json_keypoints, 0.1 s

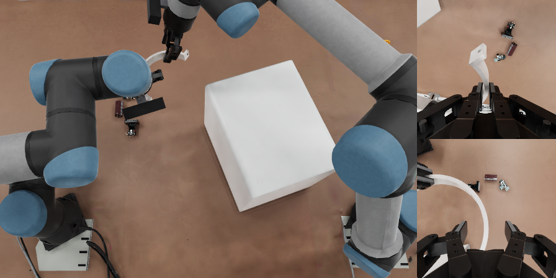R 424 137 368, -4 36 -93, 99 11 0, 54. L 315 206 368, 47 16 -87, -32 95 0, 9. Camera -96 24 1029, 36 0 -93, -1 -100 0
{"right": {"points": [428.6, 93.8, 480.3, 387.1, 133.2, 368.4, 461.0, 141.1, 368.5]}, "left": {"points": [258.9, 186.2, 472.4, 310.6, 219.6, 368.4, 320.1, 191.8, 368.3]}}

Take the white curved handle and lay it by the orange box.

{"right": {"points": [428.6, 93.2, 481.5, 407.6, 135.0, 369.8, 440.7, 138.5, 369.8]}, "left": {"points": [258.9, 186.4, 472.5, 312.1, 215.4, 368.5, 318.6, 196.5, 368.4]}}
